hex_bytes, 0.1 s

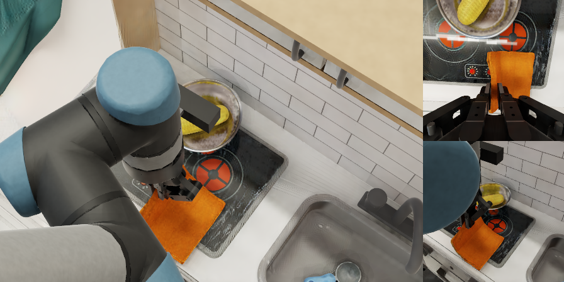R -70 822 295, 0 100 0, 83 0 -55, 9. Camera 957, 0 92 40, 100 0 0

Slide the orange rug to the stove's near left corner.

8008008008008007F9FF6
